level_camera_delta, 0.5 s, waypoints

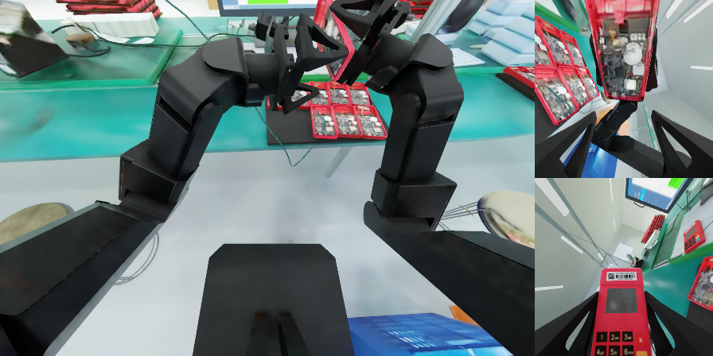R 114 103 369, -84 -20 50, 2 92 39, 63. L 97 134 281, 97 8 21, 15 -92 -37, 80. Base. Camera 305, 0 87 50, 100 0 0

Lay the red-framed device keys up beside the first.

R475525610505513439477 L448482489490502544499 B500500500
